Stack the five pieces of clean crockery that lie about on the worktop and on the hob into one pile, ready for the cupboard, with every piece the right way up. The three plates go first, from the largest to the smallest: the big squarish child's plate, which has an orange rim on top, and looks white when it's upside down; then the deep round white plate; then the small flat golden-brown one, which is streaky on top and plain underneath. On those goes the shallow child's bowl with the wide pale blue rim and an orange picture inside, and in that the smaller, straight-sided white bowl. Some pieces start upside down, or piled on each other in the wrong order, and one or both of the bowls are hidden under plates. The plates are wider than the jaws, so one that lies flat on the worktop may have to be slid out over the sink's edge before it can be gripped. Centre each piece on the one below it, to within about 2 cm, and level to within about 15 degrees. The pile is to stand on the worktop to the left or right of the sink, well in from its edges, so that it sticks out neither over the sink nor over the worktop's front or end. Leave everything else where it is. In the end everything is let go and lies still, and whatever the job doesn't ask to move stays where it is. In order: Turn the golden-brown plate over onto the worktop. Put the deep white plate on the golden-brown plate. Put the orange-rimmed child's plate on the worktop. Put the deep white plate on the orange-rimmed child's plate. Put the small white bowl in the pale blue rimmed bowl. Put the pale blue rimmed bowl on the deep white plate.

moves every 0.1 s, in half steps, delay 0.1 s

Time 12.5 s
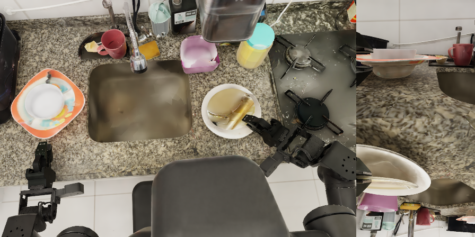C572 R557727325432543560468410528003e607691215 L392727303490511599501599489020e421677178

hold
hold
R498498500496500498514 L499502514
R498496502494500495507 L498504528
R497490506495500493510 L497504538498500500500
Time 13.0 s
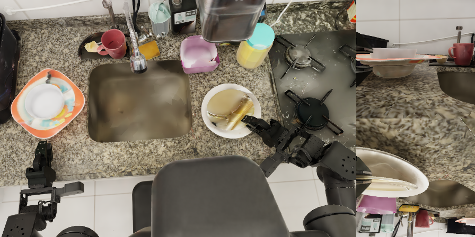C572 R557728324433545559467411530007e607691215 L392727304490511599501599489020e420678179

R497488506495500493500 L496504542
R497490506 L496502540
R500494504 L497502534
R504498502495500491500 L498502518500500498480
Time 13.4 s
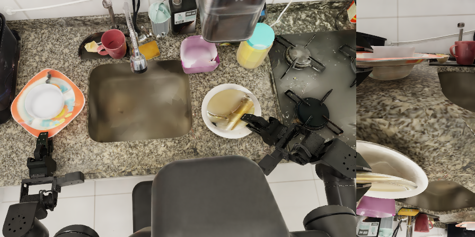C572 R556727325434549557464413533014e608691216 L391728312490512599501599488020e418681184

R504502502489500485500 L499500506500500498480
R504500502482500476510 L500494500502500500490
R504502500475500470510 L500490498504500500495
R502502502477500470511 L500480498508500501500
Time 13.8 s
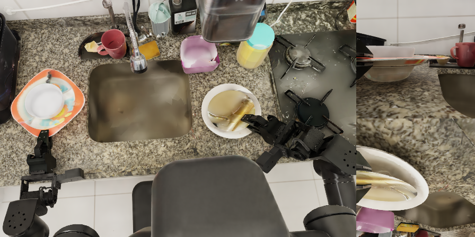C572 R557729324442565550452424543020e609690219 L391727314490510599501599490005e418682186

R502506504476500472506 L500478498510500501500
R504504500478500474505 L500482496508500501500
R508504497480498476500 L500480498508500501500
R515490489489500485500 L498486500
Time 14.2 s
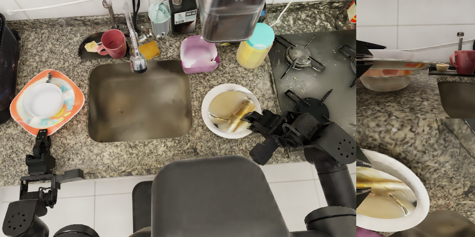C572 R558730323459584535437446556029e612690225 L391724313490504599500600496002e418682185

R522478484497500494500 L500490500
R532468475509500511500 L500492500
R543462472522502524500 L498492500
R549498466529504531491 L498492502
